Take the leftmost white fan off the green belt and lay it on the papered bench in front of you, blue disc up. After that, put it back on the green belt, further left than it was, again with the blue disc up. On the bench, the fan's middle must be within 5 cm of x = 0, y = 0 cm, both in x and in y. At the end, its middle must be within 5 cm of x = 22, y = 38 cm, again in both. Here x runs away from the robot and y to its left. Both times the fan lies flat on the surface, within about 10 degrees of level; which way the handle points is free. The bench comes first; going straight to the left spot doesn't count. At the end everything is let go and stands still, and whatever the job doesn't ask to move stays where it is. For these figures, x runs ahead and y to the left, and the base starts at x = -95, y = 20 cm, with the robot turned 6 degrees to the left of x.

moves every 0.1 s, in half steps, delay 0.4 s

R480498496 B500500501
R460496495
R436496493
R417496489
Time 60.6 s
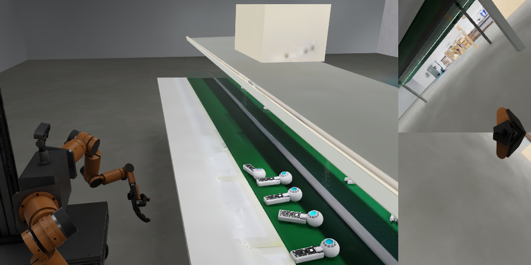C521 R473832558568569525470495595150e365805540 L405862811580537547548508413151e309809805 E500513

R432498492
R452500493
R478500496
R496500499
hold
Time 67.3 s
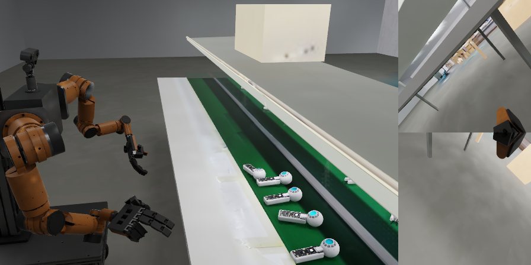C521 R453734555568569525470495595150e352710532 L405766811580537547548508412151e309713805 E500513

Re500498502 Le500498500
Re500498500 Le500498500
Re500498500 Le500498500
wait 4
R505494485500500502495
R510488467499502504495
R519478440499504508487
R527470419498504512488
R531462408498504512486
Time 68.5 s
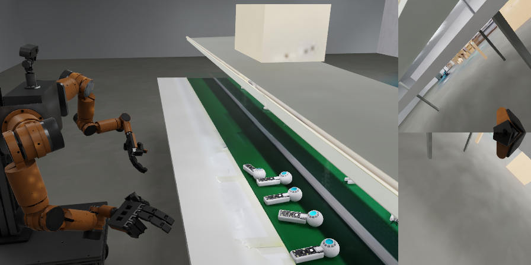C521 R453730554567570525470495595148e352706531 L405762811580537547548508412151e309709805 E500513

R534460400498504512486
R534460398496504511485
R533458396496504513486
R533458396496502513485
R533458398496500513486
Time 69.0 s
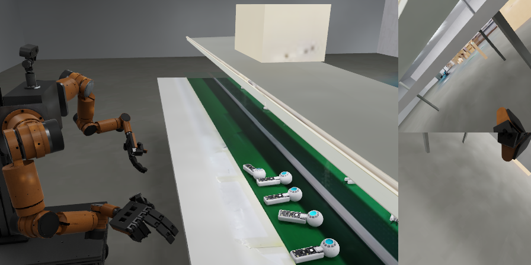C521 R460724535560577521474494596119e353702516 L405762811580537547548508413151e309709805 E500513

R524454409489486518493
R516450420482470521493
R506454434480462521500
R501458447478460520500
R496464455476460522500
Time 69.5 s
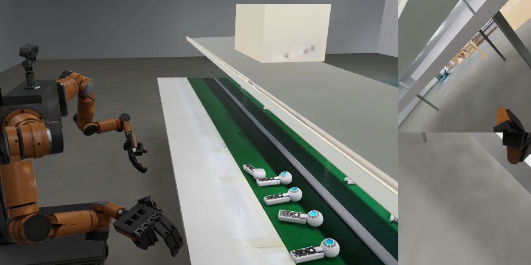C521 R469713508548586518474495596086e354689494 L405762811580537547548508413151e309709805 E500513

R493470460478460522500
R495468460478460520500
R493470460478460520500
R494470464478462518500
R494476464479468517500
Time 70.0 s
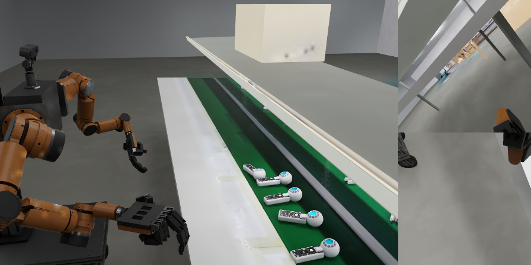C521 R471703494523596515440502580082e350653468 L405762811580537547548508413151e309709805 E500513

R499482473484478511500
R501486482490486508500
R499494492495492503500
R501500496
hold
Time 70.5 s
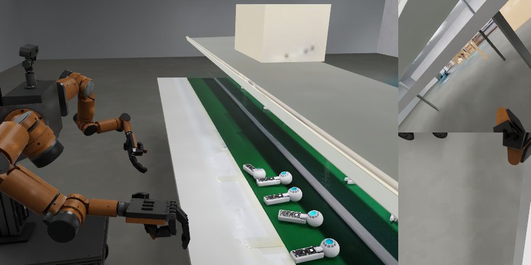C521 R469695486503600503416500554082e350619463 L405762811580537547548508413151e309709805 E500513

hold
hold
hold
E215583
E215583
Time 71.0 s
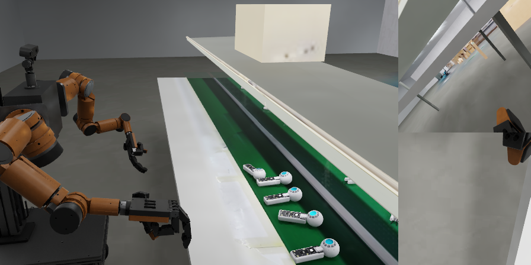C521 R469694485500600500413500550082e353613464 L405762811580537547548508413151e309709805 E496515

E260537
E330506
E402501
E473500
hold
hold
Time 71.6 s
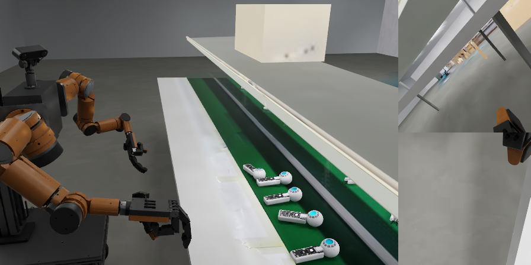C521 R469694485500600500413500550082e353613464 L405762811580537547548508413151e309709805 E461530

B503502506
B507504511
B510506517
B513507520
B515508523
B516509524
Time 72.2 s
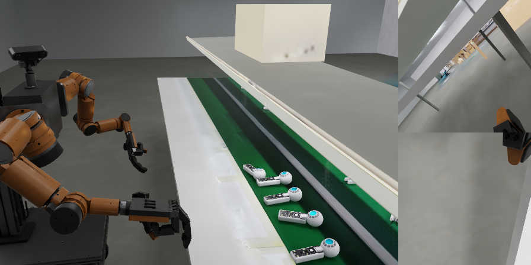C521 R469694485500600500413500549082e354613464 L405762811580537547548508413151e309709805 E443530

B516509524
B516509525
B516509525
B516509525
B516509525
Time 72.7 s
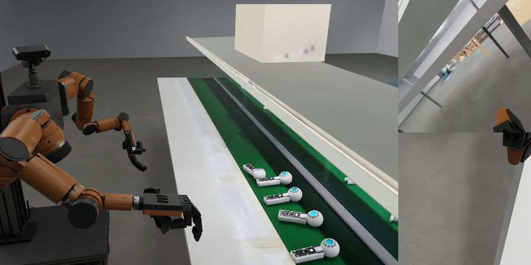C521 R479694495500600500411500546082e364613469 L402762818578537550551508415151e306709808 E443530

B516509525
B516509525
B516508525
B516508525
B516508525
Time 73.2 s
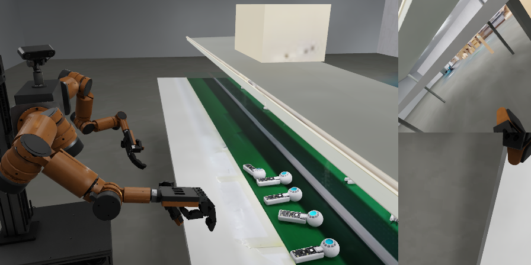C521 R491694507500600500409500542082e377613476 L398762826575537554555508417151e303709812 E443530

B516509525
B516509525
B516509525
B516509525
B516508525
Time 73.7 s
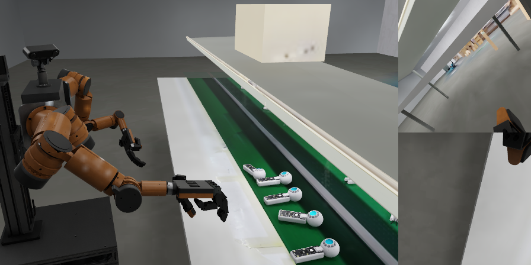C521 R501694519500600500407500538082e388613483 L394762834573537557559508420151e300709815 E443530

B516508525
B516508525
B516509525
B516509525
B516509525
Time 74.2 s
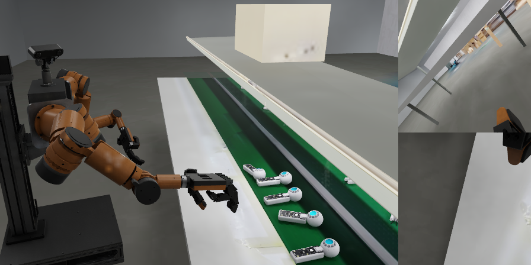C521 R512694534500600500405500533082e402613492 L389762843570537561563508423151e296709819 E443530

B516508525
B516508525
B516508525
B516508525
B516508525
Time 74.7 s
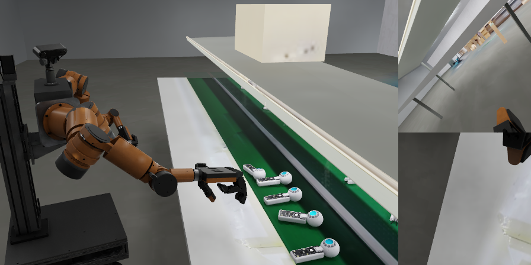C521 R522694548500600500404500528082e414613501 L384762850567537565567508426151e292709822 E443530

B516508525
B516509525
B516509525
B516509525
B517508525
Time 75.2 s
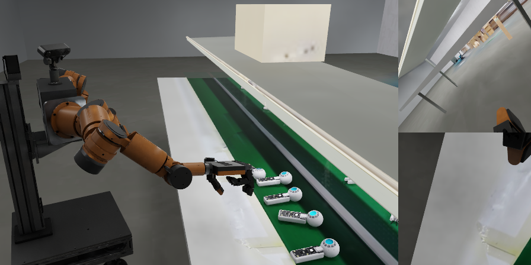C521 R531694563500600500403500523082e425613510 L378762858563537568570508429151e288709825 E443530

B517508526
B517508526
B516508525
B516508525
B516508525
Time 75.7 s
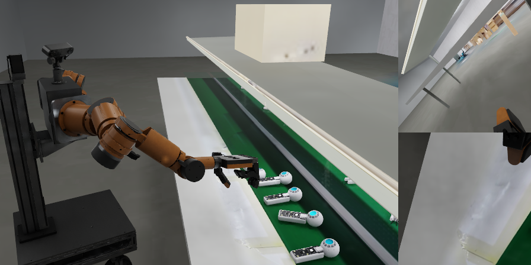C521 R539694578500600500402500518082e436613520 L372762865560537571574508433151e284709828 E443530

B516508525
B516508525
B516508525
B516508525
B516508525
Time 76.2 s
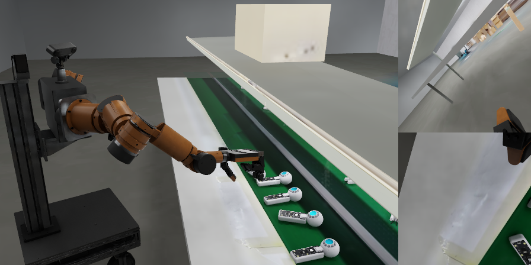C521 R546694592500600500401500514082e446613530 L366762872557537573577508436151e280709830 E443530

B517508525
B517508525
B517508525
B516508525
B516508525
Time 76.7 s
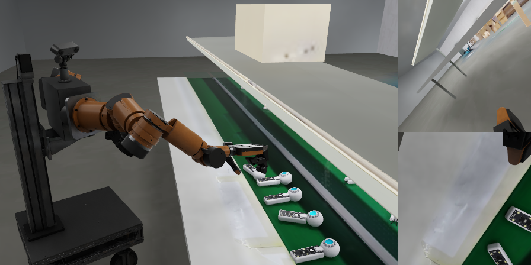C521 R554694610500600500400500509082e457613542 L359762879553537576580508441151e275709833 E443530

B516508525
B516508525
B516507525
B516507525
B516507525
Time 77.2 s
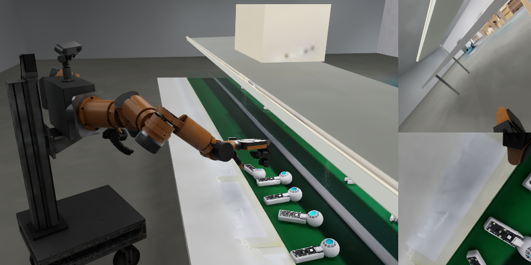C521 R560694626500600500400500504082e466613553 L352762885549537579583508445151e270709835 E443530

B517508525
B517508525
B517508525
B517508525
B516508526
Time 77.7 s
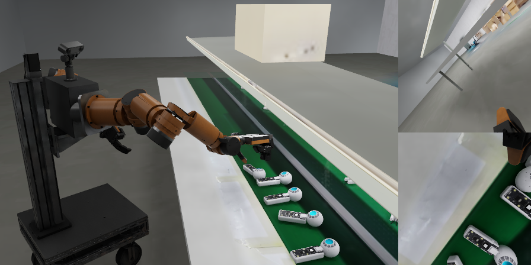C521 R565694642500600500400500499082e475613565 L345762891545537581585508449151e265709837 E443530

B513506520
B509504514
B506502509
B504501506
hold
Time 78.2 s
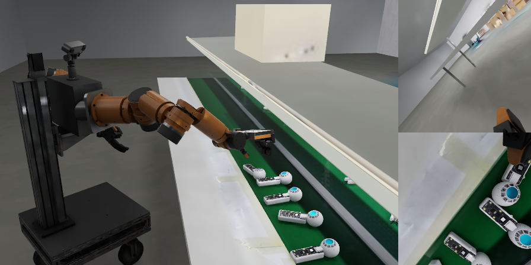C521 R569694659500600500400500494082e483613577 L337762897541537583588508453151e261709839 E443530

hold
hold
hold
hold
R498512500500492500500
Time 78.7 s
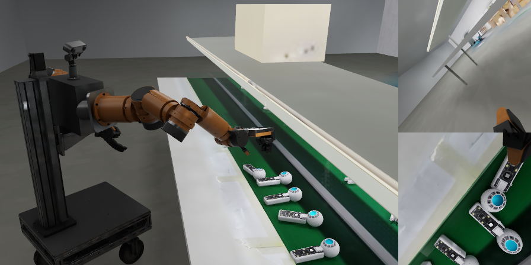C521 R571694666500600500400500492082e487613583 L333762898539537584589508455151e258709839 E443530

R495526503500484500500
R491544504498474500500
R489558506498466500500
R493548506495472497500
R498530502497482497500
R498514502500492500500
hold
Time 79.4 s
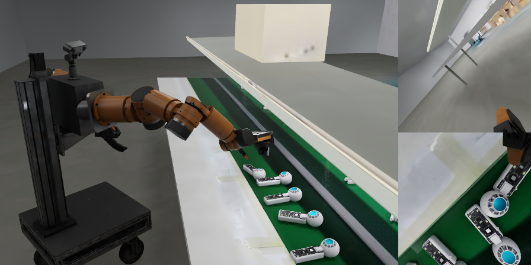C521 R569702667499600501403499476083e492614587 L334762898539537584589508455151e258709839 E443530

hold
hold
R498514502
R498530502
R498536502
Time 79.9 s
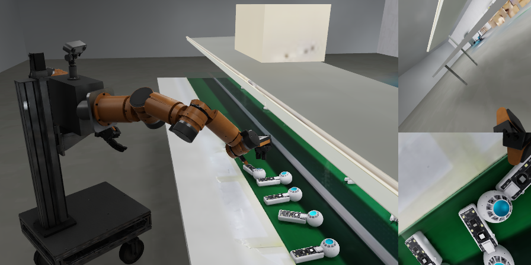C521 R568708668500600500406500465083e496619592 L333762898539537584589508455151e258709839 E443530

R498536502
R500530502
R500524502
R500522502
R500522500
R500522500
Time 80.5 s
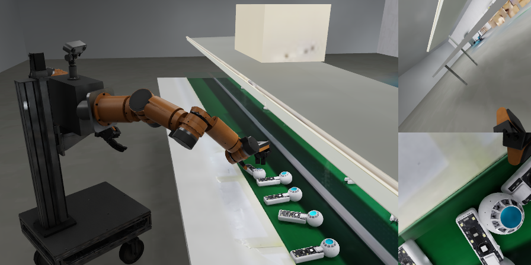C521 R568716668500600500406500465083e496626591 L333762898539537584589508455151e258709839 E443530

R500522502
R498510502
R498500500
hold
hold
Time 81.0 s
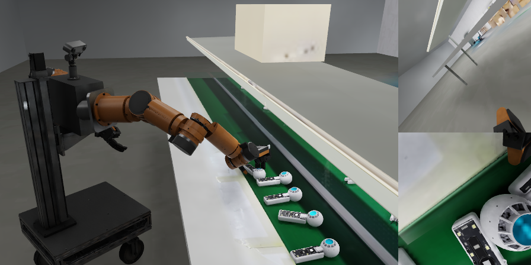C521 R568722668500600500406500465083e496632591 L333762898539537584589508455151e258709839 E443530

hold
R504500501502500500478
R509500502502498500478
R509500502500498500481
R509500502500500500481
R505500503500500500460
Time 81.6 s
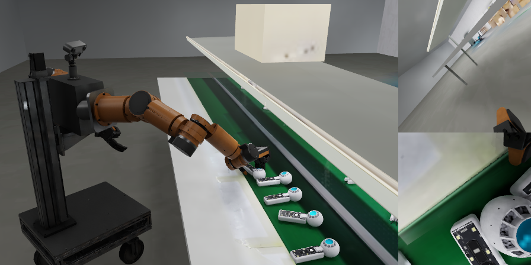C521 R568723668500600500406500465072e496634591 L333762898539537584589508455151e258709839 E443530

R502500502500500500461
R500500500500500500471
R500500500500500500479
R500498500500500500482
R500498500500500500482
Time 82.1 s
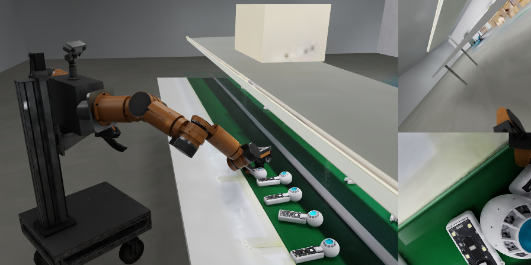C521 R570723669500600501407500464030e497635592 L334762898539537584589508455151e258709839 E443530

R500500500500500500482
R500480500
R500460500
R500438498
R500420498
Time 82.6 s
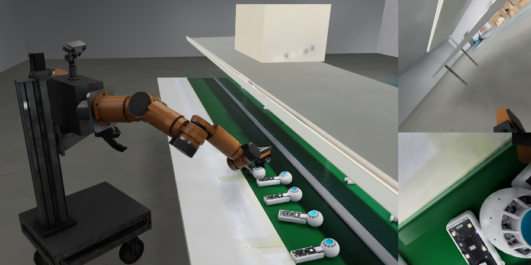C521 R570723669500600501407500464022e497634592 L334762898539537584589508455151e258709839 E443530

R501438496
R499460496
R500478500
hold
hold
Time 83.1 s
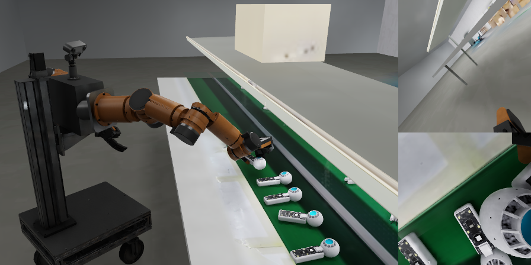C521 R570708669500600501406500465022e497621593 L334762898539537584589508455151e258709839 E443530

hold
R484500485500502500490
R471500469500506500490
R449500445500510500490
R429498427500512500490
R418500415498514502490
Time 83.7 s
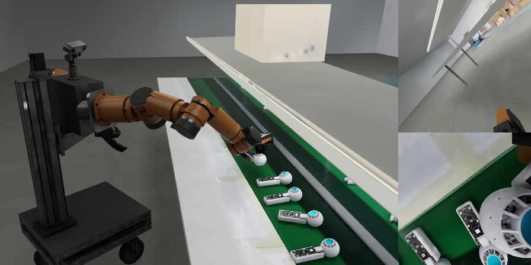C521 R569704669500600501407500465022e497614593 L333762898539537584589508455151e258709839 E443530

R415498410500514502490
R415498408500514502490
R415498410498514502490
R418510413498514500490
R421520417500514500490
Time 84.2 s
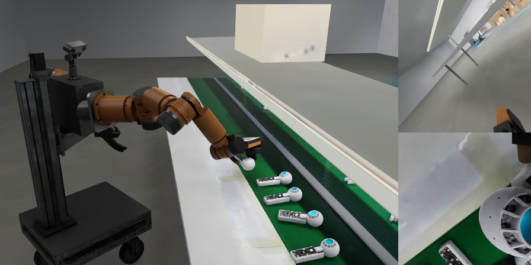C521 R552704652501600500404501474022e484608583 L333762898539537584589508455151e258709839 E443530

R450546449500510502490
R482572481
R495554497
R498532502
R500522500
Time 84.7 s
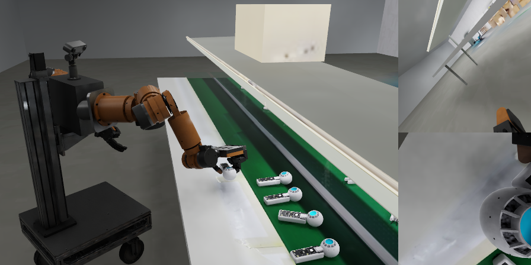C521 R531707629500600500401500486022e465606573 L334762898539537584589508455151e258709839 E443530

R500518500
R500510500500500500532
R500502500500500500532
R500500500500500500521
hold
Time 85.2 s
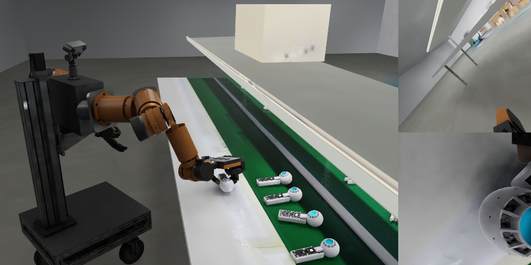C521 R529719627500600500401500487022e463617570 L334762898539537584589508455151e259709839 E443530

hold
hold
hold
hold
R492498500500500500530
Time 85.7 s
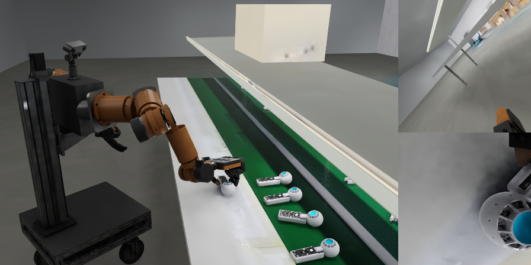C521 R529719627500600500401500487050e463618569 L334762898539537584589508455151e259709839 E443530

R484496500500500500530
R489484498500500500509
R498470498
R500454500
R500442500
R500454498
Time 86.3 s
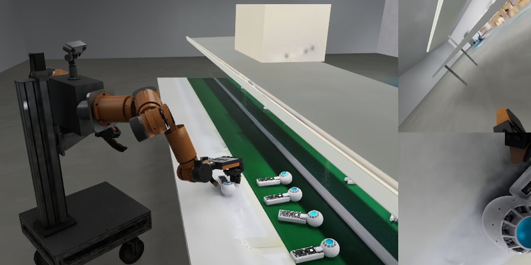C521 R527718627500600500401500487080e462616570 L334762898539537584589508455151e258709839 E443530

R499470496
R502484500
R502496500
hold
hold
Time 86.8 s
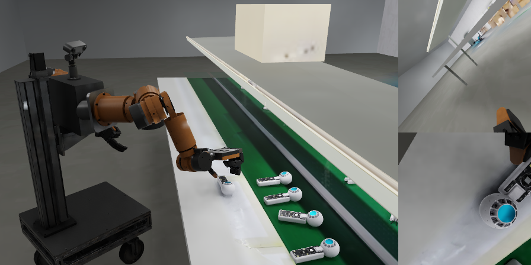C521 R527707627500600500401500487080e462605572 L334762898539537584589508455151e258709839 E443530

R500514502502498500500
R502528502502494500500
R502532502
R502534502
R500530502
R500524502
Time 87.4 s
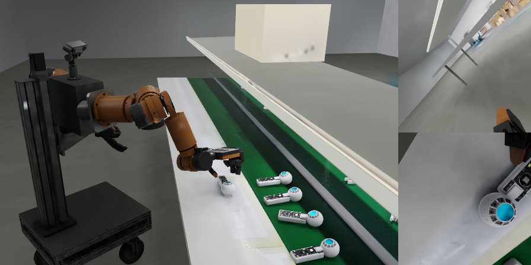C521 R527708627500600500401500486080e463606572 L334762898539537584589508455151e258709839 E443530

R500522502
R500522500
R500522500
R500520502
R498510500
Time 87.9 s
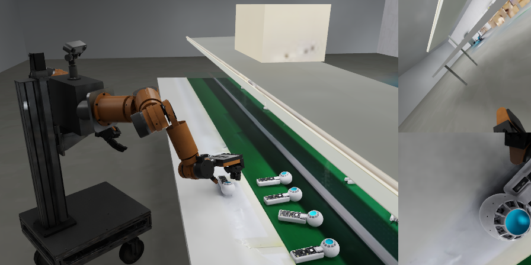C521 R527715627500600501401500484080e464613571 L334762898539537584589508455151e258709839 E443530

hold
hold
hold
R504500501500498498480
R511500502498496498480
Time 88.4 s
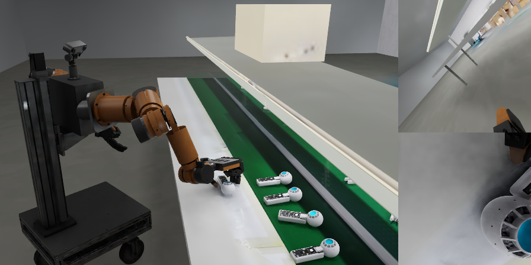C521 R527720627500600501401500484080e464619570 L334762898539537584589508455151e258709839 E443530

R511500502498498500481
R509500502500500500481
R506500501500500500460
R502500500500500500461
R500500500500500500471
R500500500500500500479
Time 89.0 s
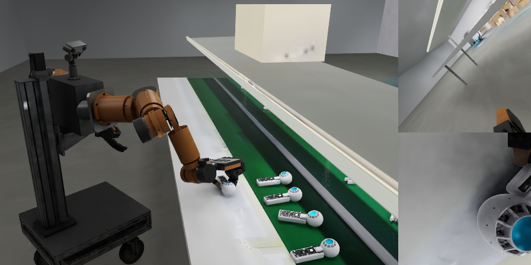C521 R529720628500600500402500483042e466619570 L334762898539537584589508455151e258709839 E443530

R500500500500500500482
R500500500500500500482
R500498500500500500482
R500486500
R500474500
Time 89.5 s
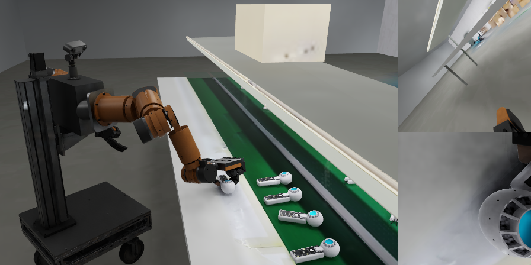C521 R529720628500600500401500483022e466618571 L334762898539537584589508455151e258709839 E443530

R500458500
R500446500
R500458498
R500470500
R500484500
hold
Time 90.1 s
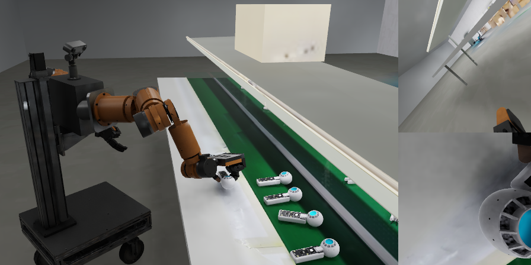C521 R529713628500600500401500483022e466612572 L334762898539537584589508455151e258709839 E443530

hold
hold
R510500516
R518500535500502500490
R530498563502504500490
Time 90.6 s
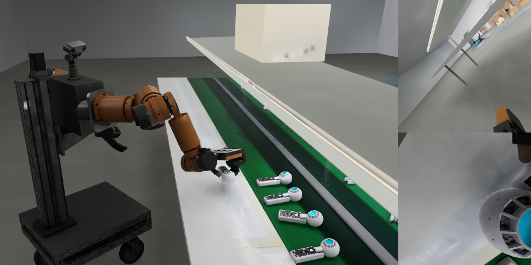C521 R529708628500600500401500483022e466606573 L334762898539537584589508455151e258709839 E443530

R541496583502504500490
R543494593502504500490
R546496596502506502490
R546496598502506502490
R546494598
R545494601502504500490
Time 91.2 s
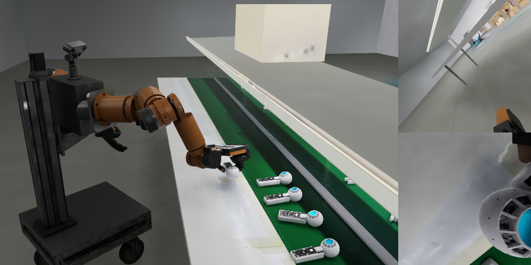C521 R536708639501600499401501486022e470608574 L334762898539537584589508455151e259709839 E443530

R544494599502506500490
R545492603504504501490
R545494603502504502490
R545494603502504500490
R547494600502504500490
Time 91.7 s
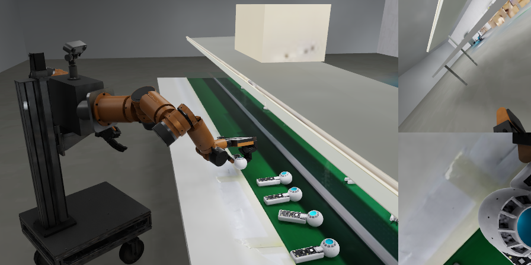C521 R551708668501600499400501492022e483621580 L334762898539537584589508455151e259709839 E443530

R547492600502504500490
R547490600502504500490
R547490602504504499490
R547492602504506499490
R541508595502506502490
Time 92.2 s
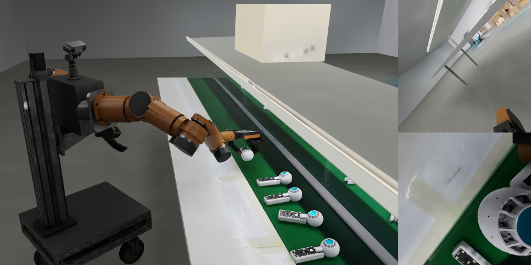C521 R564707694500600499400500497022e498636594 L334762898539537584589508455151e259709839 E443530

R539520592
R521542559504502501490
R509562521
R499554504
R498532500
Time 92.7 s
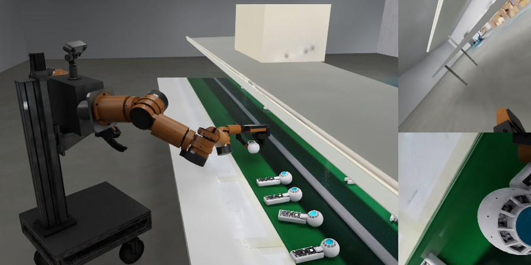C521 R577709720500600500400500502022e505656614 L334762899539537584589508455151e258709839 E443530

R500522500
R500518500
R500510500
hold
hold
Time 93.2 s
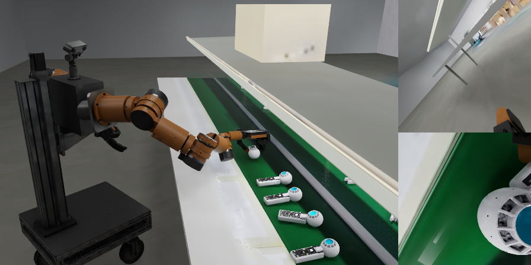C521 R579720726500600501400500503022e504665623 L333762899539537584589508455151e258709839 E443530

hold
R500500500498500500532
R498500498498500498532
R490496500500500498540
R484496499500500500530
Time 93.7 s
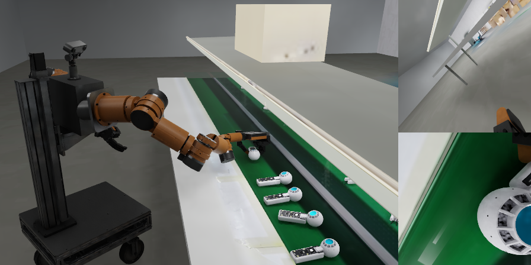C521 R579722726500600501400500503022e503666624 L333762899539537584589508455151e258709839 E443530

R490478500500500500517
R498458500
R496428501
R492404500
R461410498
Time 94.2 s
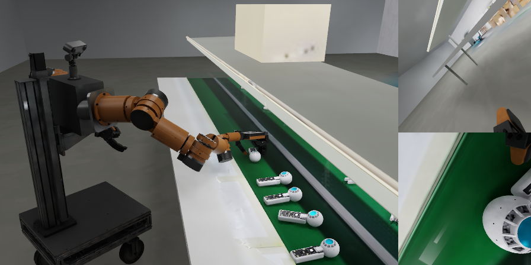C521 R577721726501600500400501503078e503665623 L333762899539537584589508455151e258709839 E443530

R427424495
R412448492
R406466492
R425478496
R453488498
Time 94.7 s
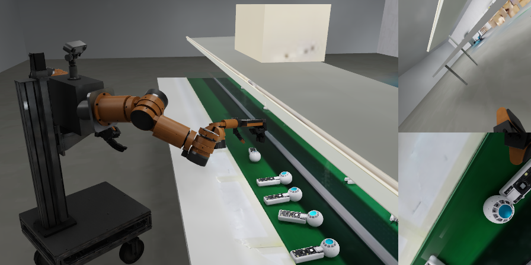C521 R570700725501600500400501503080e506656619 L333762899539537584589508455151e258709839 E443530

R477494499
R496500499
hold
hold
hold
